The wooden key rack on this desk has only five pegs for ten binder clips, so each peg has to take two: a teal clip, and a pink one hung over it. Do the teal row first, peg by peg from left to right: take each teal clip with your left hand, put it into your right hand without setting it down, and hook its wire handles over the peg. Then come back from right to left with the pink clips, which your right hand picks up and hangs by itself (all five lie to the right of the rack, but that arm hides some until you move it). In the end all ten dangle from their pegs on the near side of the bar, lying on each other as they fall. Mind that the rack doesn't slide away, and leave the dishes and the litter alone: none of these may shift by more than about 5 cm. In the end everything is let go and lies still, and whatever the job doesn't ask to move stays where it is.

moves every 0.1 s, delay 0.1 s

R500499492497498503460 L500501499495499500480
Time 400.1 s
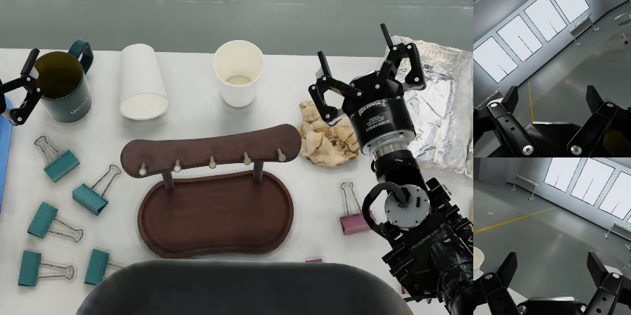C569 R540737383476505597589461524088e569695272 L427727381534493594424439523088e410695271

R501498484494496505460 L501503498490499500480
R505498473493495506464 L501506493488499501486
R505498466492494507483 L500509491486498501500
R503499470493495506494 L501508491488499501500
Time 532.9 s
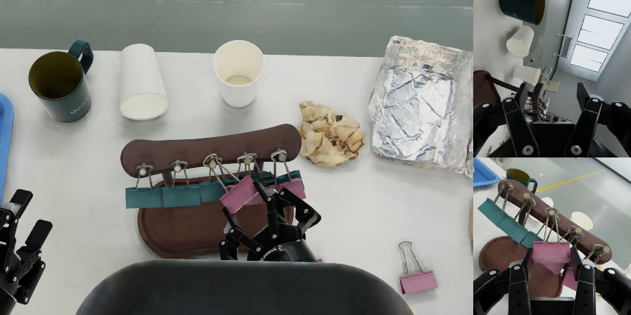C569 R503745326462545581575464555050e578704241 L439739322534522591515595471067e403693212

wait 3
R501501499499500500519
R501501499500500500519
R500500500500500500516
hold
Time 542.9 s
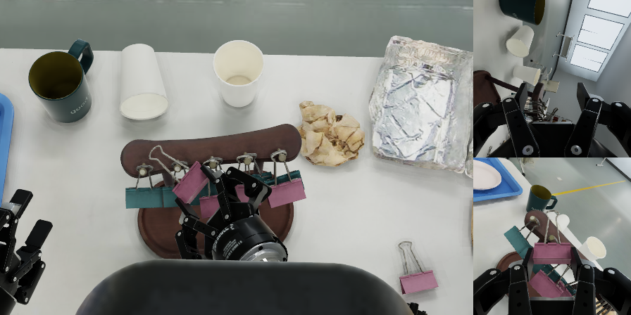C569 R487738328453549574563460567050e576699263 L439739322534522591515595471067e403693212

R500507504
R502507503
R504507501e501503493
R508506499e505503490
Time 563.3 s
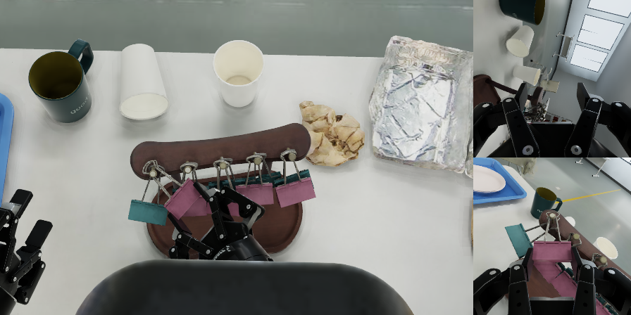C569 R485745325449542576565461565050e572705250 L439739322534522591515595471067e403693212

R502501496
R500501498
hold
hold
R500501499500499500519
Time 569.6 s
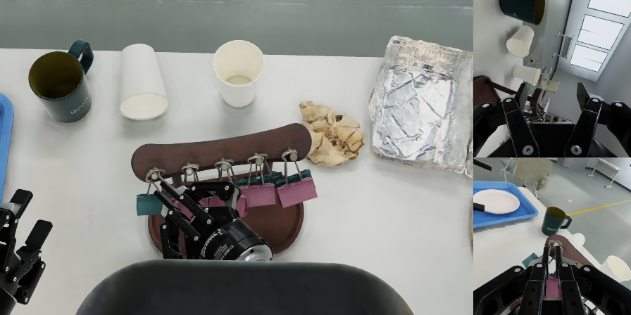C569 R478738326437537568561469573011e573703256 L439739322534522591515595471067e403693212

hold
R499502502
R498505503
R498505502499499500500
R497504502
R498503503
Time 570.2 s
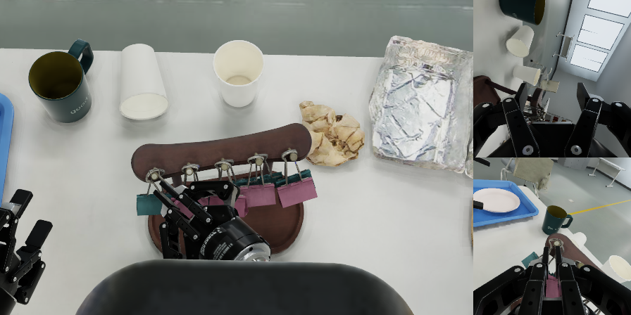C569 R477740327437538568560469573011e572702257 L439739322534522591515595471067e403693212

R499503502
R499502502e500497508
R499502501e500497508
R501502503
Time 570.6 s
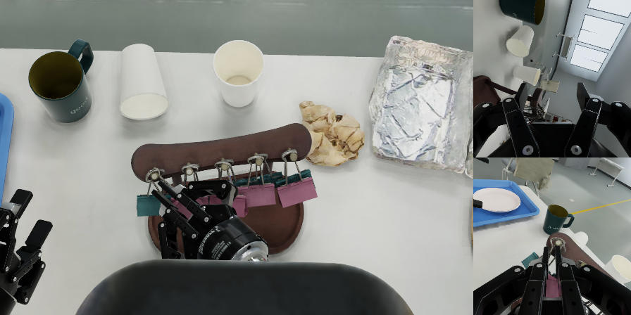C569 R476741328437538568561470574011e572702258 L439739322534522591515595471067e403693212

R501502502
hold
hold
hold
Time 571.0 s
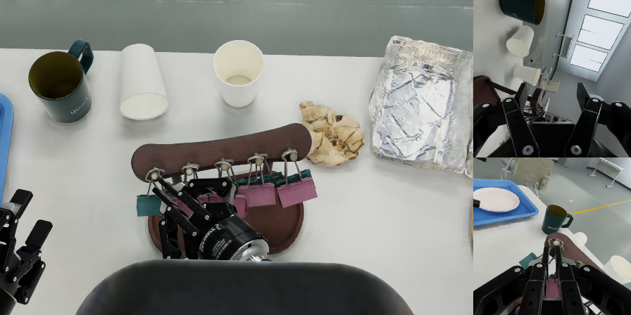C569 R477741328437538568561470574011e573702259 L439739322534522591515595471067e403693212

R501502499
R502502498
R502500497
R503497496
R504493494
R505492492
R517494494
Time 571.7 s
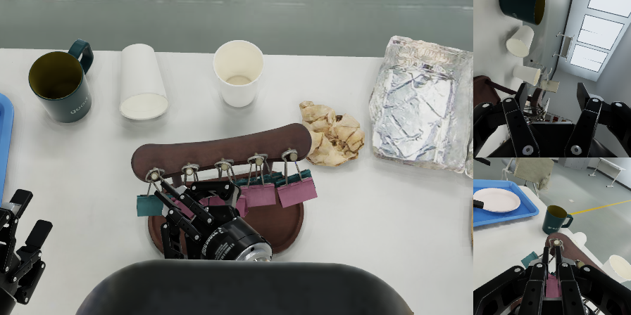C569 R478739326437538568561470574011e576701258 L439739322534522591515595471067e403693212

R529496496e528491498
R533502500e529489498
R528505503
R523505503
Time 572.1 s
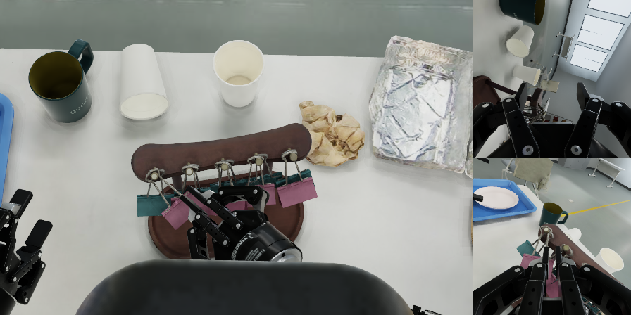C569 R488738325437537568560470574011e583699257 L439739322534522591515595471067e403693212

R515504501
R508507502
R505509502
R504510502
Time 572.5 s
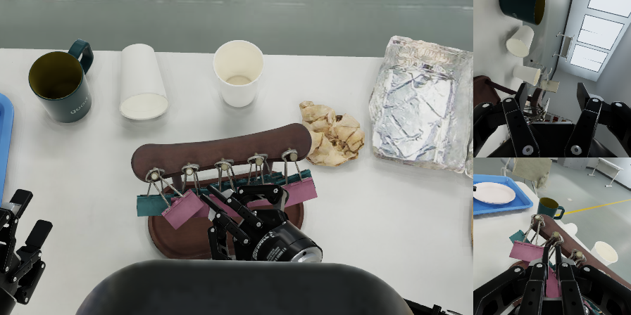C569 R493741326437538568561469573011e586697256 L439739322534522591515595471067e403693212

R503507501
R500506500
R499506499
R498506498
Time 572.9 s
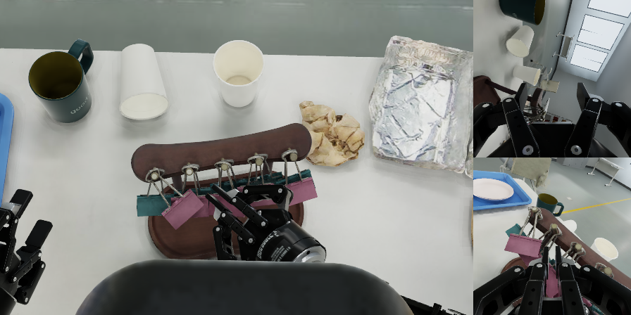C569 R494743327437538568561469573011e586697256 L439739322534522591515595471067e403693212

R498507499
R498506499
R498503499
R498500498
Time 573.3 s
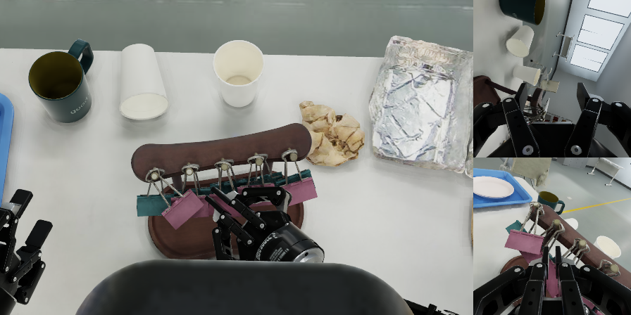C569 R493746327437538568561469573011e585698256 L439739322534522591515595471067e403693212

R499500498
hold
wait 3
R496501499500500500490
R492502499500500500490
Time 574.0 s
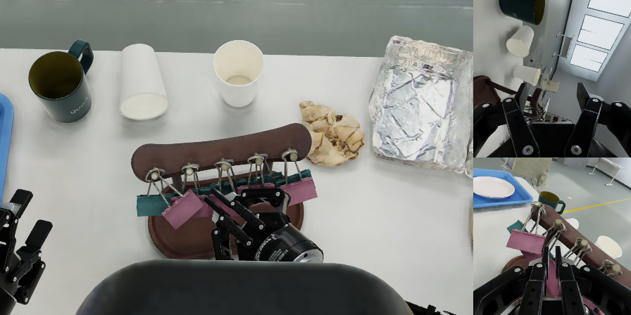C569 R493746326437538568560469574003e584698256 L439739322534522591515595471067e403693212

R490503495
R490503492500498500500
R489504490
R490503492500498500500
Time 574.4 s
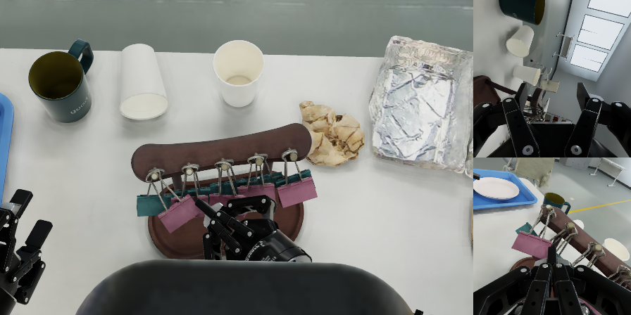C569 R489747323436538567559469575000e582699256 L439739322534522591515595471067e403693212

R493502495
R494501497500498500500
R492501497500497500500
R492500498
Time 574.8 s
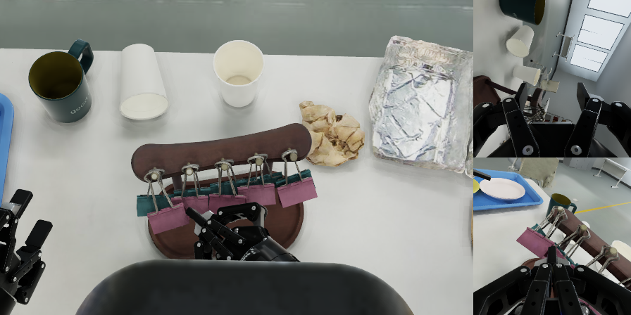C569 R485748321433538564557470577000e581700256 L439739322534522591515595471067e403693212

R494500500501498500500
R494500500
R494500501500498500500
R493500500500497500500
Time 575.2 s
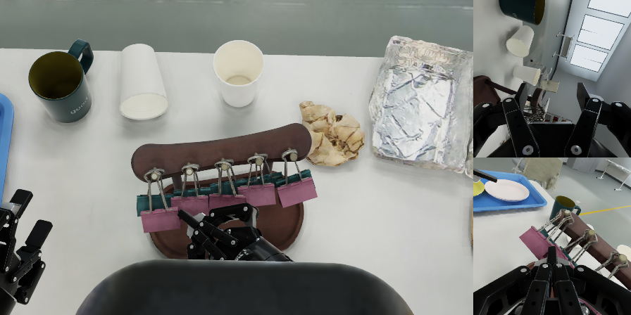C569 R483748321432538563555469578000e580700257 L439739322534522591515595471067e403693212

R494500500
R497499500
hold
hold
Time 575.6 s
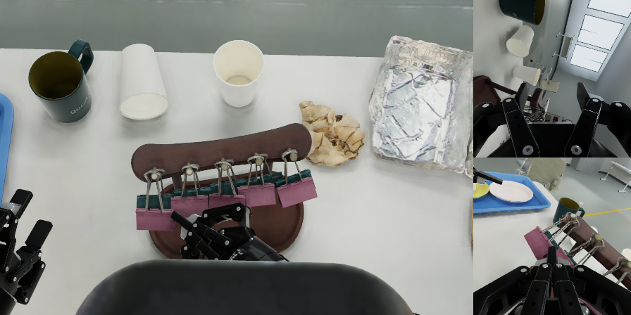C569 R481748320431538561553470579000e579700258 L439739322534522591515595471067e403693212

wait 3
R505498500500499500500
R509496499
R511496498
R510497496
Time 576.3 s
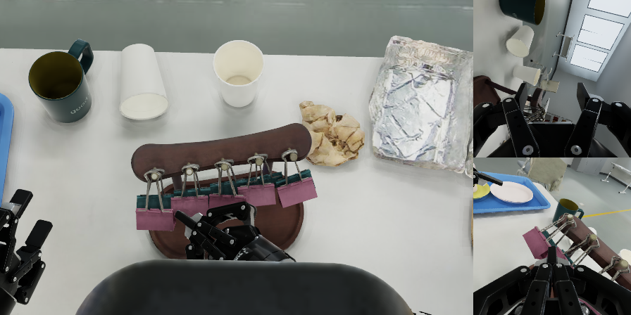C569 R484746320430537561552469579000e581699257 L439739322534522591515595471067e403693212

R509498496
R508499497
R507499497
R506498497
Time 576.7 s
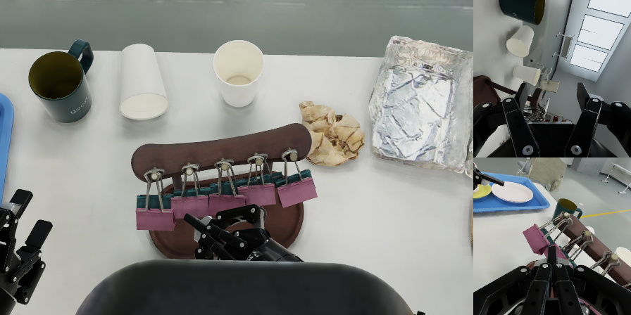C569 R486745319430538561552469580000e585698256 L439739322534522591515595471067e403693212

R506498497
R505499498
R503501500
hold
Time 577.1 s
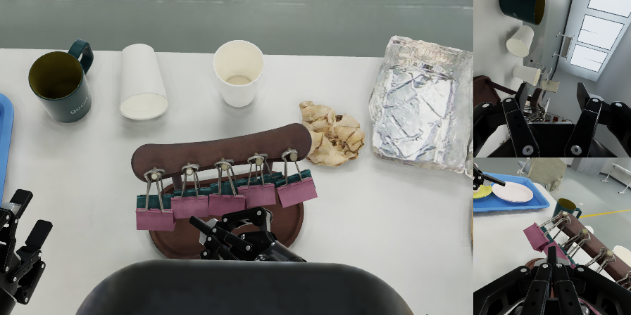C569 R488744318430538561552469580000e585698256 L439739322534522591515595471067e403693212

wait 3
R492507504
R483513508
R480508506
R483503503
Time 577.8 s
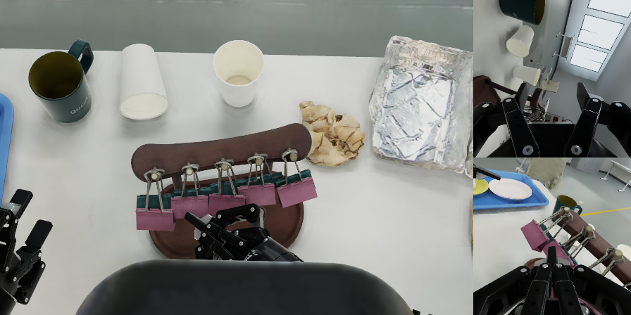C569 R484749320431538561553469579000e582699257 L439739322534522591515595471067e403693212

R488501501
R491499500
R492499499
R492500500
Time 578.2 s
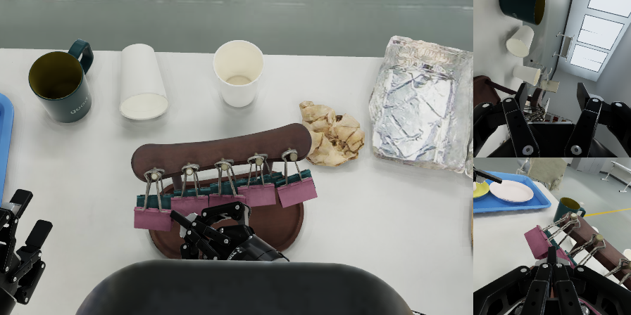C569 R481749321430538561553470579000e578700258 L439739322534522591515595471067e403693212

R498499498
R504496497
R510496496
R511496496
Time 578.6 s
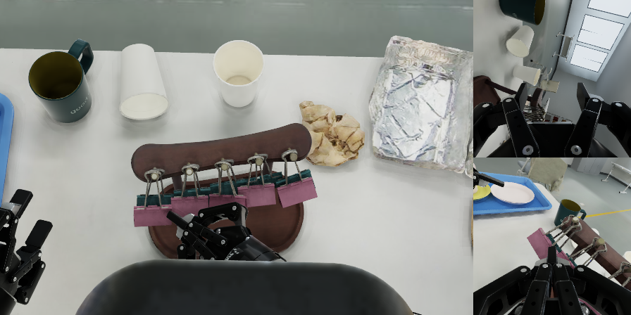C569 R481748320430538561552470580000e579700258 L439739322534522591515595471067e403693212

R510497497
R508497498
R508498498
R507498498
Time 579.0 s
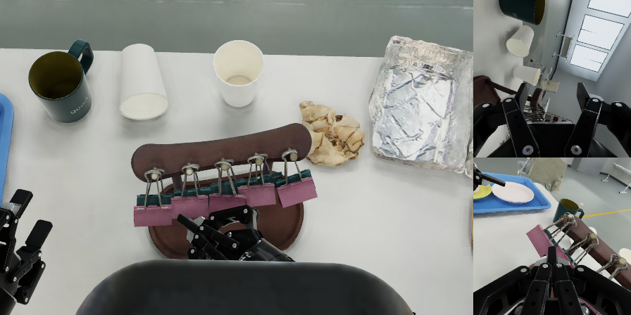C569 R484746319430538561552469580000e582699257 L439739322534522591515595471067e403693212

R507498498
R507498499
R505499499
R502500499
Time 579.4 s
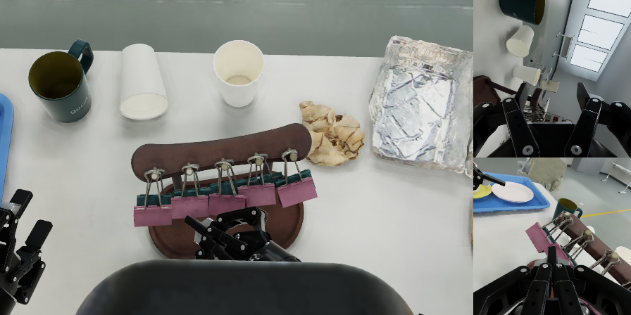C569 R486745318430538561552469579000e585698256 L439739322534522591515595471067e403693212

hold
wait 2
R512494493500501500540
R524489486500500500540
R520495490500500500540
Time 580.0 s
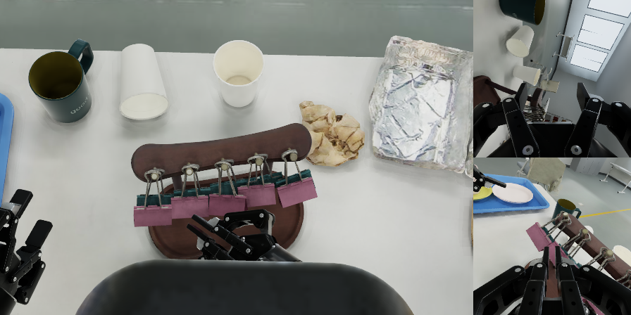C569 R490743315430537561553470579030e589696254 L439739322534522591515595471067e403693212

R523495493500500499538
R528490491500500500525
R533491491500500500512
R524496494
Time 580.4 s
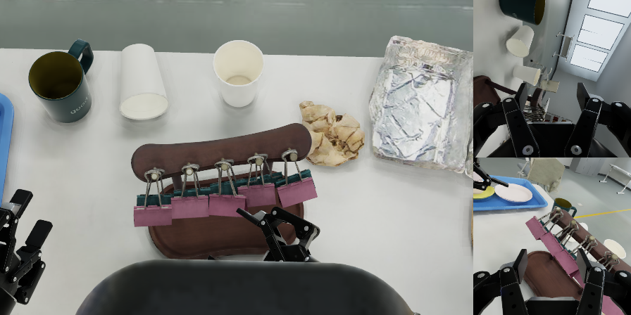C569 R500739311430537561553470579067e597691250 L439739322534522591515595471067e403693212

R520496496
R518495497
R518496497
R514497497
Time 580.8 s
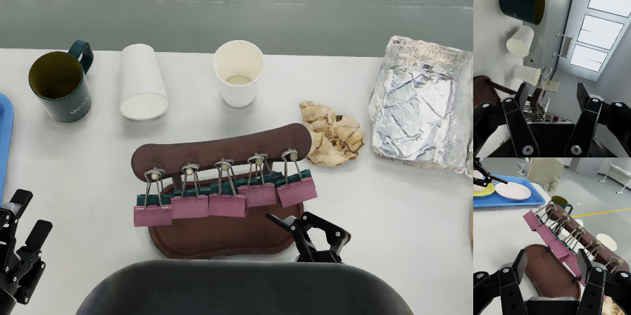C569 R508737310430537561553470579067e603686247 L439739322534522591515595471067e403693212

R511498498
R509498499
R508498499
R507498498
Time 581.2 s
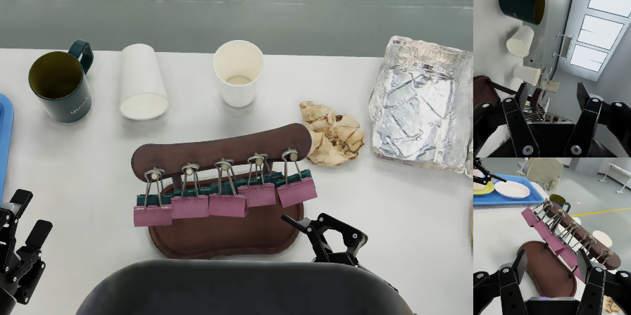C569 R511736309430537561553470579067e606683246 L439739322534522591515595471067e403693212

R506498498
R506498499
R505499499
R503500499
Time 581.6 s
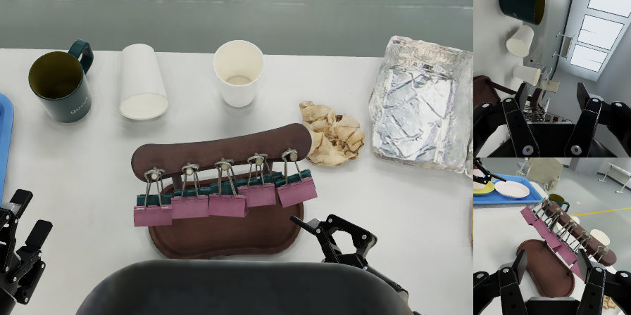C569 R514735309430537561553470579067e608682245 L439739322534522591515595471067e403693212

hold
hold
hold
hold
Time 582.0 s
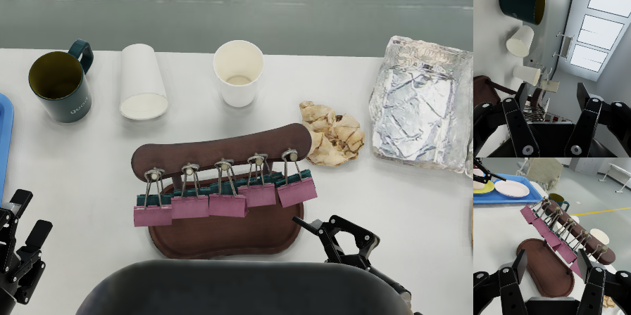C569 R514736308430537561553470579067e608681245 L439739322534522591515595471067e403693212

hold
hold
hold
hold
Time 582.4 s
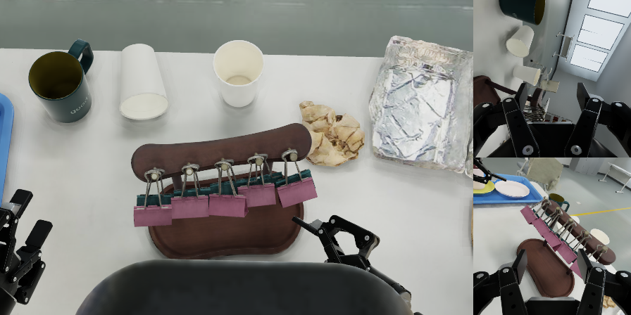C569 R514735308430537561553470579067e608681245 L439739322534522591515595471067e403693212

hold
hold
hold
hold
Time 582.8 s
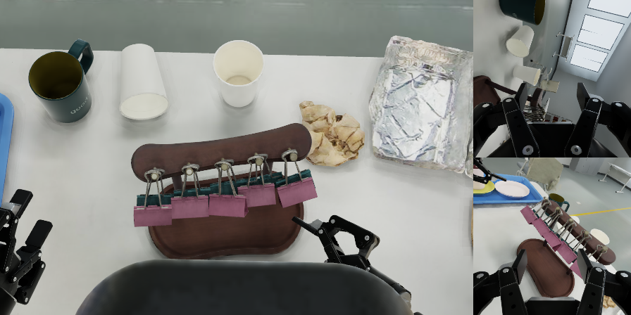C569 R514735308430537561553470579067e608681245 L439739322534522591515595471067e403693212

hold
hold
hold
hold
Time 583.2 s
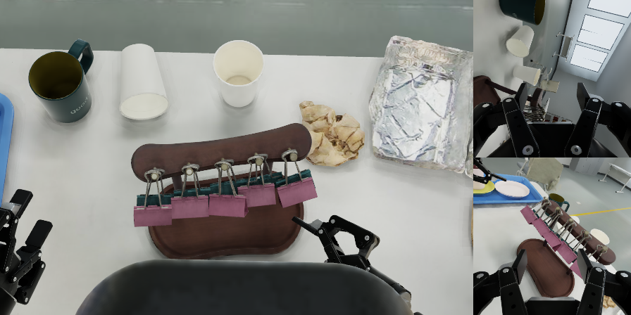C569 R514735308430537561553470579067e608681245 L439739322534522591515595471067e403693212

done
